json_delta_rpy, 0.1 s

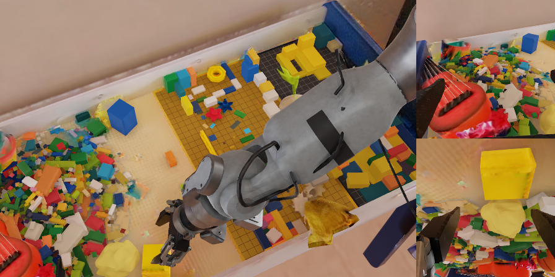R 419 141 79, 24 45 -86, -88 47 0, 75. L 437 351 172, 93 -24 -26, -25 -97 2, 100. Camera 65 198 952, 50 -23 -83, -42 -91 0

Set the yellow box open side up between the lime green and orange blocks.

{"right": {"position": {"x": -2.6, "y": 1.7, "z": -1.3}, "rotation": {"roll": 0.0, "pitch": 0.0, "yaw": 0.9}, "grip": 0.76}}
